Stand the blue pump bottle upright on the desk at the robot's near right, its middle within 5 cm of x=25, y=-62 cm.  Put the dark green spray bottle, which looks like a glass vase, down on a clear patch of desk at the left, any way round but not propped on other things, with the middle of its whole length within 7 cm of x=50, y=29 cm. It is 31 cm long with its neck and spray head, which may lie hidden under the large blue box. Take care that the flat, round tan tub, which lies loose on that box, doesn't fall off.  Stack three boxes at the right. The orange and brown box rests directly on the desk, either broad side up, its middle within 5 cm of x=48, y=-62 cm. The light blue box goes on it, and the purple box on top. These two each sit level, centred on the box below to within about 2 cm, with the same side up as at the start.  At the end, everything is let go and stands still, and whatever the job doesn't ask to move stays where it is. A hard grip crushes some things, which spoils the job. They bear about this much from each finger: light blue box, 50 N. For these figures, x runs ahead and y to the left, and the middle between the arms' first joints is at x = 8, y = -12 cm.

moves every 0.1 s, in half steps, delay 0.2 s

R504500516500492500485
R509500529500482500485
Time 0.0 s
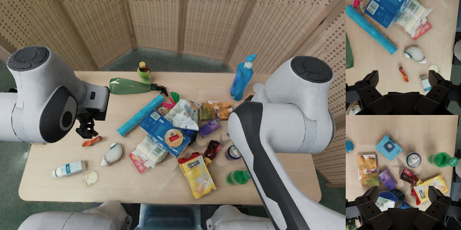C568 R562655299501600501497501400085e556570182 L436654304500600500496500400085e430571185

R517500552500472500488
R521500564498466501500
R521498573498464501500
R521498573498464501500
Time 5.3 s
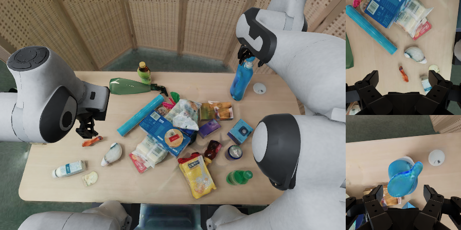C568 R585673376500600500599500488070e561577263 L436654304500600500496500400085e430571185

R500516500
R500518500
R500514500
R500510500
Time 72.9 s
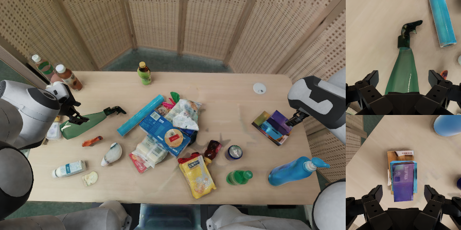C568 R625685318501600499425500434072e569564230 L398701334530594519555500416084e424566245

hold
hold
hold
hold
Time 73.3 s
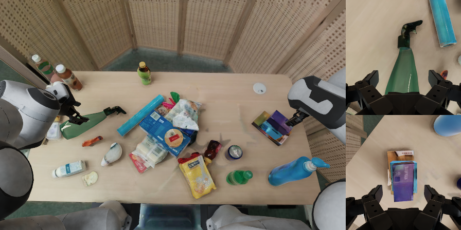C568 R625685318501600499425500434072e569564230 L398701334530594519555500416084e424566245

hold
hold
hold
hold
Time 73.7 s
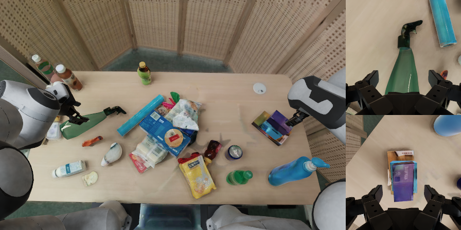C568 R625685318501600499425500434072e569564230 L398701334530594519555500416084e424566245

done
